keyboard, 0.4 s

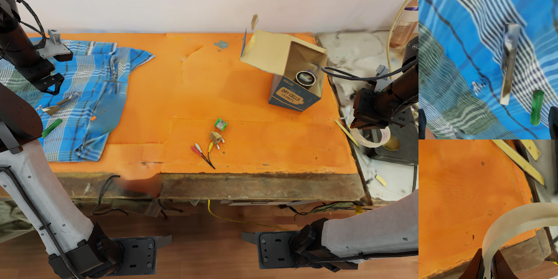R 391 437 245, 3 100 3, 91 -2 -41, 8. L -475 442 388, -32 95 8, 74 30 -60, 98. Camera 567, 1 91 41, 100 -2 0

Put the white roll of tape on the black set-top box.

R> d57 w16 x8
